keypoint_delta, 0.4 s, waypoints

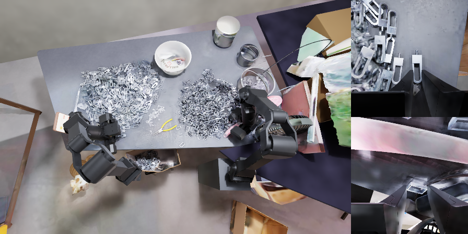R 364 837 193, 32 87 -38, 76 0 65, 23. L -264 836 172, 43 90 9, 23 -1 -97, 9. Camera 860, 1 95 30, 100 -1 0

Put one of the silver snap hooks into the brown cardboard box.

R476435535514511540471513517 L575453532452516484474514467
